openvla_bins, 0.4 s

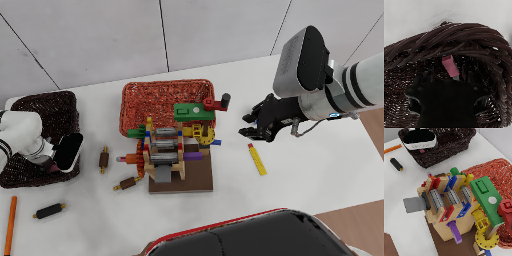R 111 -6 510, -50 23 83, 31 -85 42, 25. L -419 110 787, -24 35 91, -24 89 -40, 52. Camera 792, 0 -45 -89

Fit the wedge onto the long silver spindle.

128 128 128 128 128 128 110 128 130 131 129 128 128 41
